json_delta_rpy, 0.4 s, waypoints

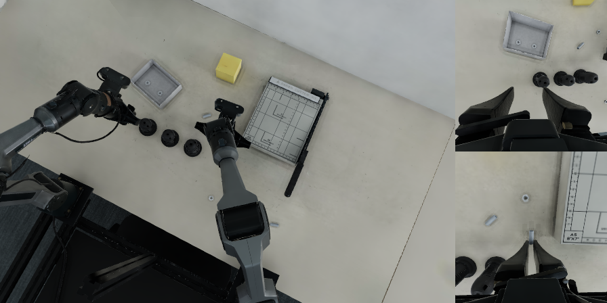R 356 -38 31, 17 1 -98, 6 -100 0, 7. L 283 240 119, 22 -6 -97, -8 -100 4, 52. Camera 130 -156 1101, 17 8 -98, 43 -90 0

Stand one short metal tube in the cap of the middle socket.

{"right": {"position": {"x": 9.1, "y": -6.9, "z": 40.9}, "rotation": {"roll": 2.7, "pitch": -12.3, "yaw": 11.6}, "grip": 0.00}, "left": {"position": {"x": 7.2, "y": -53.5, "z": 6.6}, "rotation": {"roll": -7.4, "pitch": 2.0, "yaw": -8.0}, "grip": 0.27}}
